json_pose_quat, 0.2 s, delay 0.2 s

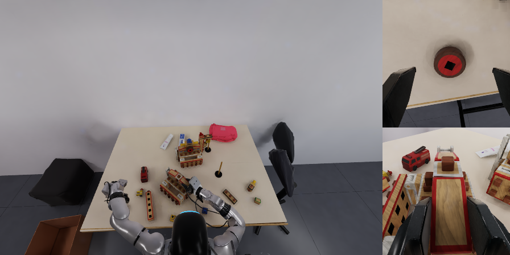R 331 33 134, 58 78 -24, 80 -60 0, 31. L 234 395 87, 3 -3 -100, -17 -98 2, 76. Camera -61 -8 1004, 70 1 -72, 2 -100 1
{"right": {"position": [0.331, 0.033, 0.134], "rotation": [0.276, -0.706, -0.350, -0.550], "gripper": 0.031}, "left": {"position": [0.234, 0.395, 0.087], "rotation": [0.012, 0.996, -0.087, 0.017], "gripper": 0.076}}

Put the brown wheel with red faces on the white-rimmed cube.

{"right": {"position": [0.331, 0.034, 0.137], "rotation": [0.279, -0.702, -0.349, -0.555], "gripper": 0.000}, "left": {"position": [0.217, 0.401, 0.074], "rotation": [0.000, 0.999, -0.047, 0.001], "gripper": 0.077}}
